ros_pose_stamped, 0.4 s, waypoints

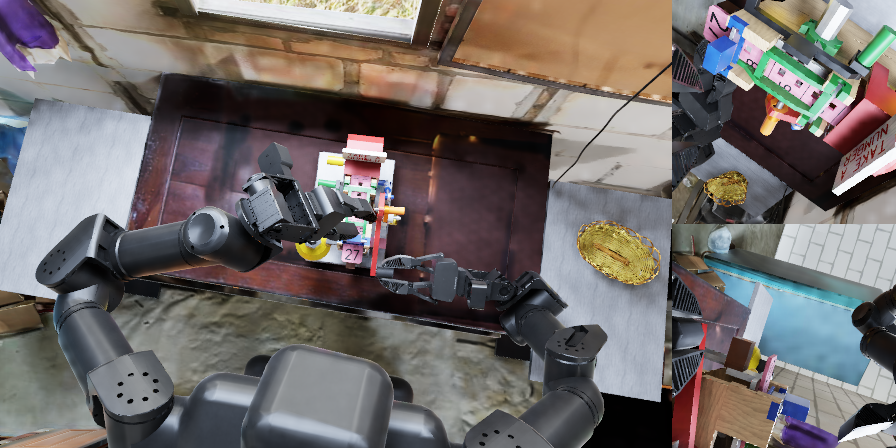R 308 -82 123, -5 100 1, 95 5 31, 23. L 367 -17 293, 14 -62 -77, 57 -59 57, 37. Camera 148 -8 1376, 19 3 -98, 16 -99 0
right_pose: {position: {x: 0.3077, y: -0.0821, z: 0.1227}, orientation: {x: -0.398, y: -0.581, z: -0.563, w: 0.432}}
right_gripper: {position: 0.0234}
left_pose: {position: {x: 0.3674, y: -0.0169, z: 0.2935}, orientation: {x: 0.890, y: 0.308, z: -0.039, w: 0.334}}
left_gripper: {position: 0.0373}

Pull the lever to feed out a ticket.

right_pose: {position: {x: 0.3118, y: -0.0833, z: 0.1101}, orientation: {x: -0.403, y: -0.580, z: -0.563, w: 0.429}}
right_gripper: {position: 0.0171}
left_pose: {position: {x: 0.3674, y: -0.0169, z: 0.2936}, orientation: {x: 0.890, y: 0.309, z: -0.039, w: 0.334}}
left_gripper: {position: 0.0374}
